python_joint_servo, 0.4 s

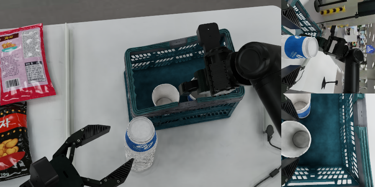R joints -54 -24 34 -64 -84 73 -46, 524 -201 96, 22 3 -98, 9 -100 -1, 79. L joints 16 46 -9 -140 26 20 -23, 338 26 310, 49 -83 -26, -86 -51 -1, 80. Camera 132 6 1170, 34 -3 -94, -9 -100 0
right.servo_j([-0.941, -0.411, 0.588, -1.110, -1.462, 1.275, -0.805])
right.gripper.move(0.079)
left.servo_j([0.276, 0.802, -0.152, -2.447, 0.454, 0.343, -0.396])
left.gripper.move(0.080)

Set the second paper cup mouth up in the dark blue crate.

right.servo_j([-0.994, -0.375, 0.639, -0.986, -1.405, 1.265, -0.728])
right.gripper.move(0.076)
left.gripper.move(0.081)
